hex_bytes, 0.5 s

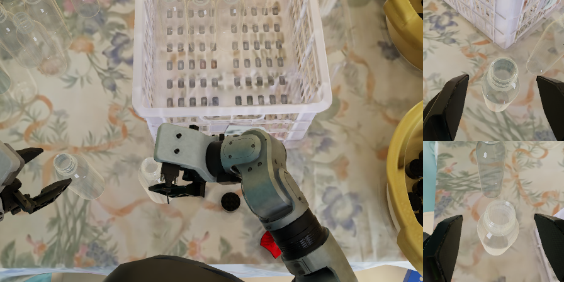R -78 608 174, -81 59 8, 11 2 99, 62. L -239 607 171, 58 57 58, 71 -1 -70, 62. Camera 784, 0 94 33, 100 0 0

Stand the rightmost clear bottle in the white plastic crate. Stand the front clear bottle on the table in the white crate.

82E7F58DC8057FC80085E7F88088EC7DE7ED803854
